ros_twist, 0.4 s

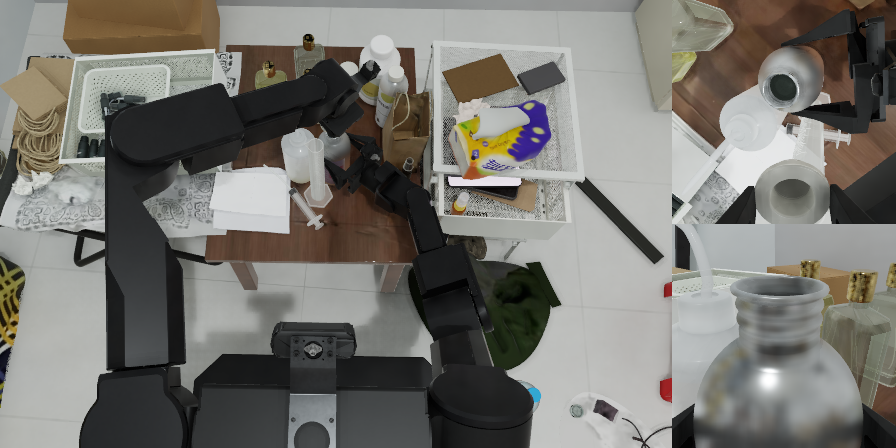R 596 -29 124, 65 76 -1, 76 -65 0, 76. L 558 -18 300, 21 2 -98, -72 -68 -17, 36. Camera -17 -23 1233, 36 -1 -93, 0 -100 1

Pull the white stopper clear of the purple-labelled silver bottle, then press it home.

right_twist: {linear: {x: 0.000, y: 0.000, z: 0.000}, angular: {x: 0.00, y: 0.00, z: 0.00}}
right_gripper: {position: 0.058}
left_twist: {linear: {x: 0.067, y: -0.016, z: -0.066}, angular: {x: 0.14, y: -0.13, z: 0.00}}
left_gripper: {position: 0.015}
